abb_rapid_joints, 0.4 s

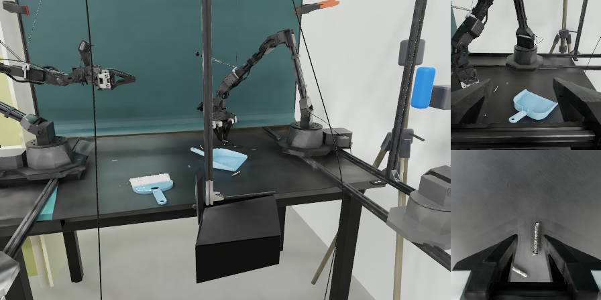R joints -37 18 26 1 47 16, 220 -177 20, 0 1 -100, 59 -81 -1, 26. L joints 1 -55 68 -1 -12 -1, 0 179 309, 1 -100 0, -100 -1 3, 65. Camera -1128 133 425, 92 -22 -32, -23 -97 0
T_ROB_R: MoveAbsJ [-36.9,17.6,25.8,1.3,46.9,15.9], vmax, fine, tool0;
T_ROB_R: g_MoveTo 26.0;
T_ROB_L: MoveAbsJ [0.6,-54.8,67.7,-0.9,-12.5,-0.6], vmax, fine, tool0;
T_ROB_L: g_MoveTo 64.6;

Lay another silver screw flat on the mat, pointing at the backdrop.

T_ROB_R: MoveAbsJ [-37.3,18.4,26.8,1.3,46.0,15.8], vmax, fine, tool0;
T_ROB_R: g_MoveTo 27.1;
